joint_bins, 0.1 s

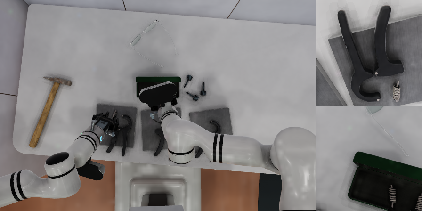R joints 70 104 -156 -81 42 63 80, 376 -17 73, 40 10 -91, 25 -97 0, 25. L joints -32 -85 148 110 154 64 -65, 316 160 74, 38 -14 -92, 34 94 0, 22. Camera 303 -5 868, 6 0 -100, -2 -100 0

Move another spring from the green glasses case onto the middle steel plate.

128 128 128 128 128 128 128 98 128 129 127 130 127 129 128 95
